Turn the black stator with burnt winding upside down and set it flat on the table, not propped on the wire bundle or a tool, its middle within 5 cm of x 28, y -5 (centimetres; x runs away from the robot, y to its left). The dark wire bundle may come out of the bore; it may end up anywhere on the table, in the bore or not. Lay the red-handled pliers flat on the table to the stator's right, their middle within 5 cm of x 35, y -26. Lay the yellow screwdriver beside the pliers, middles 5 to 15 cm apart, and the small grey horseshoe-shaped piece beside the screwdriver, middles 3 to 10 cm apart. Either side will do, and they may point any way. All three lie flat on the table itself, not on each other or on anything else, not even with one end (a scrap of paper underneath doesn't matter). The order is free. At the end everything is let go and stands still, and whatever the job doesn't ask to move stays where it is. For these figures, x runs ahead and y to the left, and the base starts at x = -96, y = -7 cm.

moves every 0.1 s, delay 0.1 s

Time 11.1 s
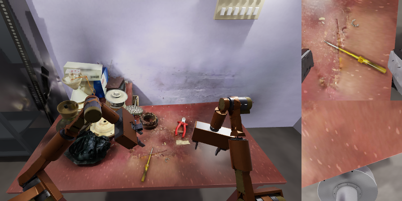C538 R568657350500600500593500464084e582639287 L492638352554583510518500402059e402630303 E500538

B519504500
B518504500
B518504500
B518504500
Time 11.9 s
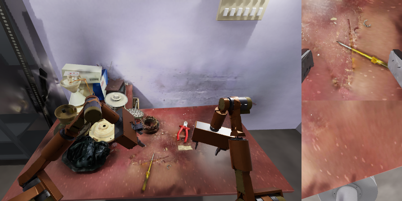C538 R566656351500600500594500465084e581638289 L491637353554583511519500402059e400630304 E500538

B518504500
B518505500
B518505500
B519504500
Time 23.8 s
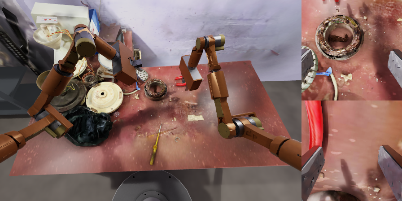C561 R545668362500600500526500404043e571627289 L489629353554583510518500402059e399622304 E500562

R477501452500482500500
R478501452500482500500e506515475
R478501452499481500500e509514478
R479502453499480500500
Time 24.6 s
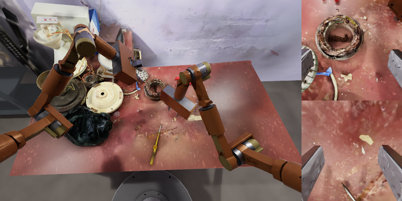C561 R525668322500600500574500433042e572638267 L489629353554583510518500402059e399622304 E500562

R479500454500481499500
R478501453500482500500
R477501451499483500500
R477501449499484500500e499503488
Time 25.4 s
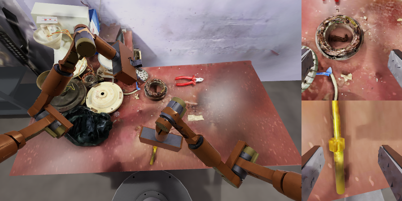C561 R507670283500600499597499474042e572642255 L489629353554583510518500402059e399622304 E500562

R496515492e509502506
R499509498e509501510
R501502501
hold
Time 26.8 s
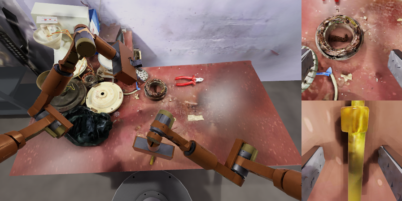C561 R501679278500600500596500473032e574642256 L489629353554583510518500402059e399622304 E500562

R500500500500500500478
R500500499500500500489
R500500499500500500489
R500500500500500500489
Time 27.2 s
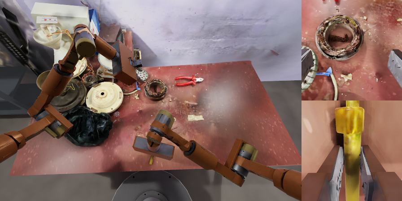C561 R501680278500600500596500473011e574642257 L489629353554583510518500402059e399622304 E500562

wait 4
R500493500
R500486500
R504477507500503500490
R509471514500506500490e498494523
R517479529500511501490e508496528
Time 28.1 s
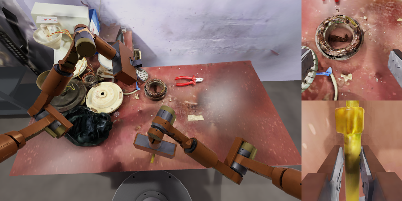C561 R503671280500600499595499468011e574641260 L489629353554583510518500402059e399622304 E500562

R525489542500514500490
R529496545500517500490
R527499544501518500490
R527501543500519500490
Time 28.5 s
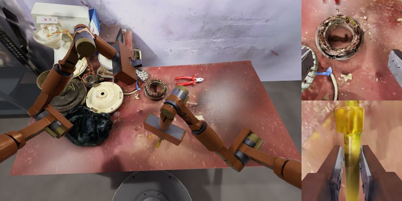C561 R513668296499600499587500450011e578640268 L489629353554583510518500402059e399622304 E500562

R525500540500519500490
R526500541500520500490
R526500541500520500490
R526500541500521500490
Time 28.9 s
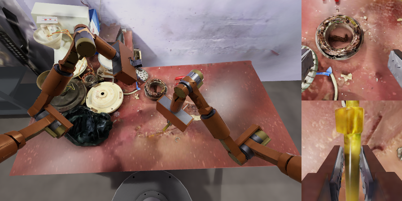C561 R523668313499600499568500427011e583639273 L489629353554583510518500402059e399622304 E500562

R525500540500521500490
R525500540500520500490
R526500541500520500490
R526500542500519500490
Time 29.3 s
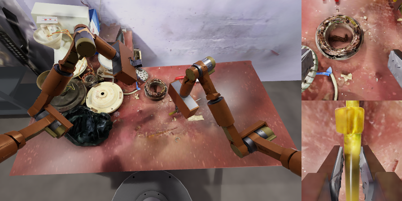C561 R534668330499600499543500410011e586637279 L489629353554583510518500402059e399622304 E500562

R526500542500518500490
R528501545500517500490
R528502545500516500490
R522511536500513500490
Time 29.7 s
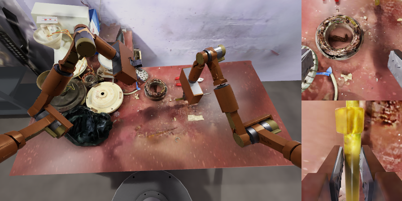C561 R545669349499600499517499402011e589634287 L489629353554583510518500402059e399622304 E500562

R517520527500509500490
R510521514500504499490e497501498
R503517505e495503494
R500514500
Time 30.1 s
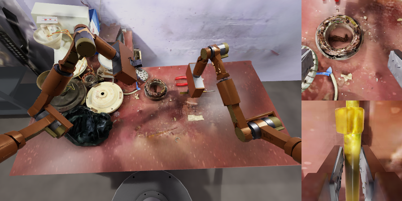C561 R553676359500600500506500400011e590632290 L489629353554583510518500402059e399622304 E500562

R500511499
R500506499
R500502500
hold
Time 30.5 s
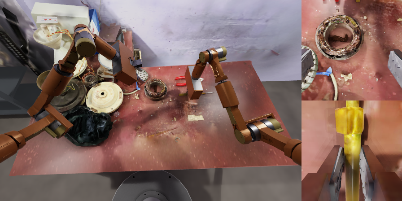C561 R552679359500600500506500400011e590633288 L489629353554583510518500402059e399622304 E500562

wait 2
R500500500500500500523
R500500500500500500523
R500500500500500500512
hold
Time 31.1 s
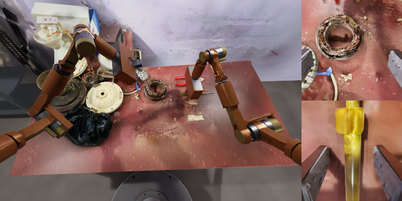C561 R552680359500600500506500400034e590633288 L489629353554583510518500402059e399622304 E500562

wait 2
R500494500
R500487500
R498478492500498500510
R495470485500496500510
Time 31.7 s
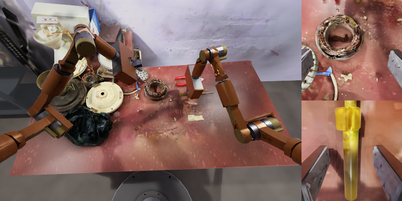C561 R552676358500600499506499400037e589633288 L489629353554583510518500402059e399622304 E500562

R488480469500492501500
R483490454500488501500
R482498446499485500500e493516467
R482500448500483500500e494514467
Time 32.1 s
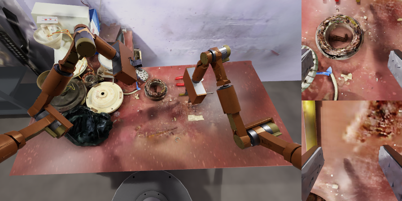C561 R547668344499600500520500402043e589636283 L489629353554583510518500402059e399622304 E500562

R482501448500483500500
R483501449500483500500
R484500450500483500500
R483500449500482500500
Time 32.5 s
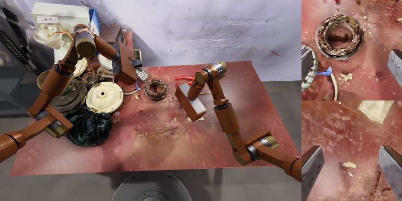C561 R540668322500600500545500411043e587641270 L489629353554583510518500402059e399622304 E500562

R483501450500484500500
R482502447500485500500
R486511457499489500500
R489519466499492500500
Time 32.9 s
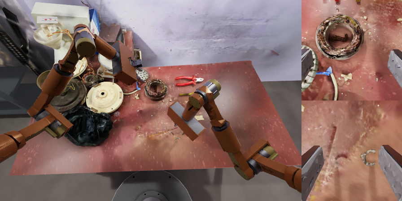C561 R532669301500600500564500423043e587644260 L489629353554583510518500402059e399622304 E500562

R494520482500496500500
R499518495e511502497
R500510499e508501502
R501503500
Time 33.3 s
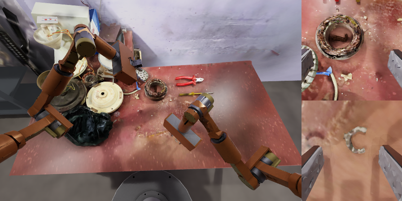C561 R530676294500600500568500427043e590646253 L489629353554583510518500402059e399622304 E500562

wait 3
R500501500
R500503500
R501504500
R501504500
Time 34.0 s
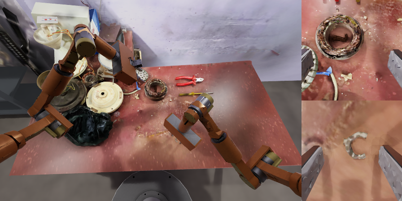C561 R530677294500600500568500427043e591646254 L489629353554583510518500402059e399622304 E500562

R501503500e506500506
R501503500e507500507
R502503501
R501503500
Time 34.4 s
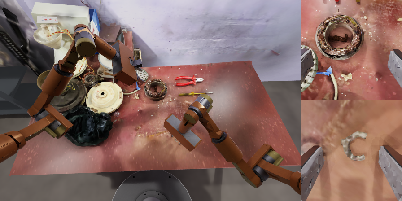C561 R530678294499600500569500427043e593646255 L489629353554583510518500402059e399622304 E500562

R500503500
R500503500
R500504500
R500504500
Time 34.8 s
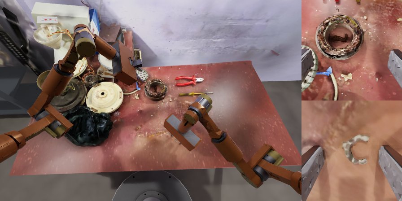C561 R530679294499600500569500427043e593646255 L489629353554583510518500402059e399622304 E500562

R500503499e504500505
R500503499e504500506
R500500500
R500500500
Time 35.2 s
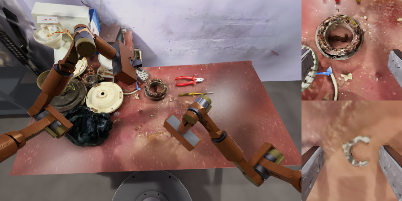C561 R530680294499600500569500427043e595646256 L489629353554583510518500402059e399622304 E500562

R501500500
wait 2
R500500500500500500460
R500500500500500500460
R499500500500500500476
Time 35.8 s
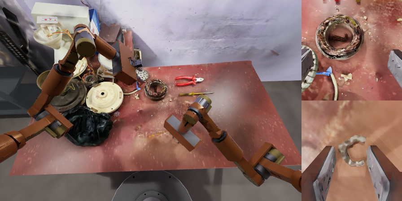C561 R530680294499600500569500427021e595646256 L489629353554583510518500402059e399622304 E500562

R500500500500500500483
R500500500500500500483
R500500500500500500483
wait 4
R500492500
R500483500
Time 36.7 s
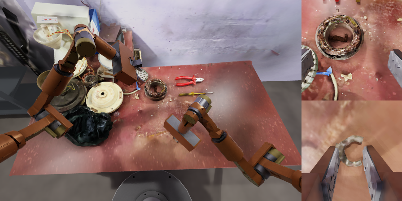C561 R530680294499600499569500427018e595646257 L489629353554583510518500402059e399622304 E500562

R506474510
R513467521
R524477540
R532491553
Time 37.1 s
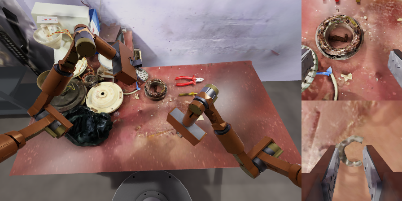C561 R534669300499600499569500427018e594644264 L489629353554583510518500402059e399622304 E500562

R537498558
R537499558
R537500558
R537500558e516487527
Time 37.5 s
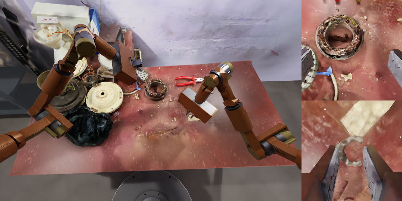C561 R549668324499600499569500427018e603640277 L489629353554583510518500402059e399622304 E500562

R531509549e513491518
R525519540
R515522522
R506521508
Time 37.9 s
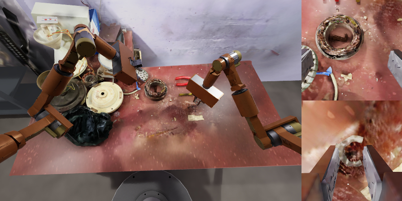C561 R561674343500600500568500427018e610636284 L489629353554583510518500402059e399622304 E500562

R502517501
R501513499
R500507500
hold
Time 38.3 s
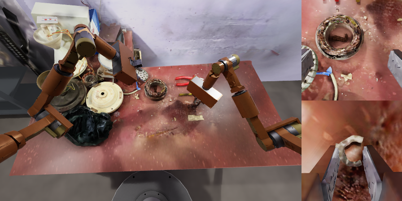C561 R562679344499600500568500427018e611637283 L489629353554583510518500402059e399622304 E500562

hold
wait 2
R500500500500500499521 L504506500500500502500
R500500499500500499521 L507511500500500504500
R500492499500500500511 L513517499499500508500
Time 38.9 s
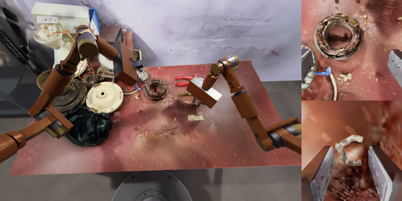C561 R562680344500600500568500427032e611637283 L490631352553584510518500402059e400621305 E500562

R500484500 L518524499498500512500
R500470501500500500520 L522528499497500518500
R500460501500500500520 L524531499496500522500
R499466502500500500505 L526531498496500522500
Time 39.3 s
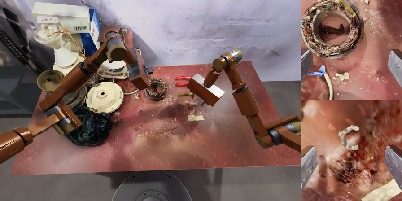C561 R562671344500600499569499427055e610636286 L498643352533594506518500402059e412616308 E500562

R499476501 L525531498496500522500e548465514
R500488500e492499502 L520529499497500517500e538469510
R500497500e493502497 L516527499498501512500
L508522500499501507500
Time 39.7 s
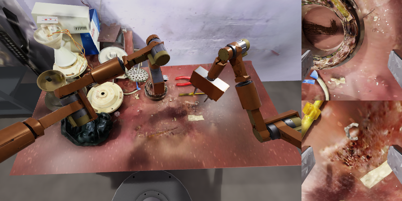C561 R562662345500600500568500427058e608633290 L507656352504600501519501402059e430604313 E500562

L504517499
L501509500e498497503
L500502500e497495505
hold
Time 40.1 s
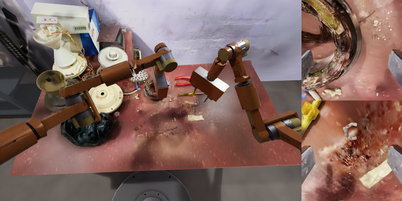C561 R562662344500600499568500427058e607634289 L508663351500600500518500402059e434602312 E500562

hold
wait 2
L501505499
L503510499
L503512499
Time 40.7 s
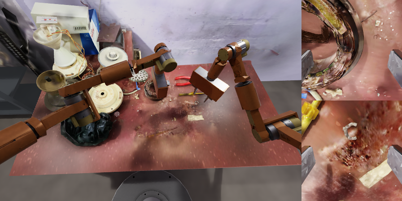C561 R562662344500600499568500427058e607634289 L508663352501600500518500402059e434602312 E500562

L502512499e500496503
L501513500500500501500e498495505
L499513501
L500513501
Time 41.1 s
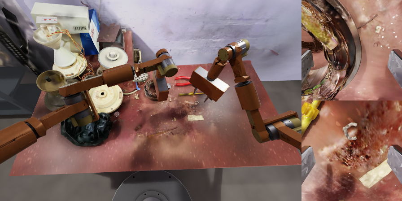C561 R562662344500600499568500427058e607634289 L509669351500600500518500402059e434602312 E500562

L500514500
L500513499
L500512499e498497504
L500507500500500500460e497495505
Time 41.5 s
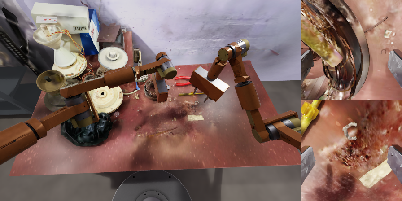C561 R562662344500600499568500427058e607634289 L510674351500600500518500402059e435602312 E500562

L499501501501500500460
L500499500500500500461
L499500501500500501470
L499500500500500500470
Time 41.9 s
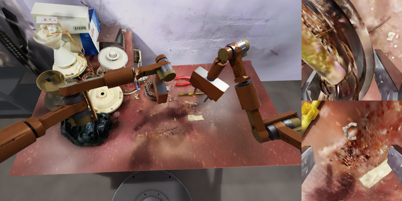C561 R562662344500600499568500427058e607634289 L509676351500600500519500402031e434601313 E500562

L500500500500500500470
hold
hold
hold
